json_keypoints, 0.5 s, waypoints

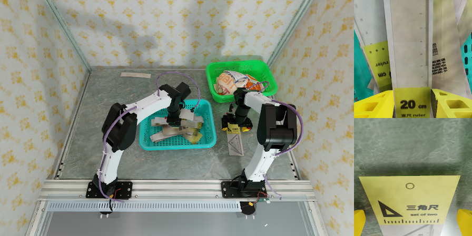R 300 -306 16, -16 1 -99, -6 -100 0, 92. L 321 -3 61, 1 -15 -99, -99 12 -2, 34. Camera -112 3 855, 50 -1 -87, 0 -100 0
{"right": {"points": [318.6, -307.7, 134.0, 302.9, -250.5, 15.6, 296.6, -362.4, 15.4]}, "left": {"points": [320.6, 15.5, 179.5, 294.3, 0.8, 60.2, 348.2, -6.0, 61.6]}}

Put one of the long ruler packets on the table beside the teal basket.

{"right": {"points": [306.7, -307.4, 184.1, 285.7, -244.3, 69.5, 315.5, -352.1, 59.7]}, "left": {"points": [320.0, 21.6, 205.3, 297.6, -2.7, 87.3, 346.5, -0.2, 87.7]}}
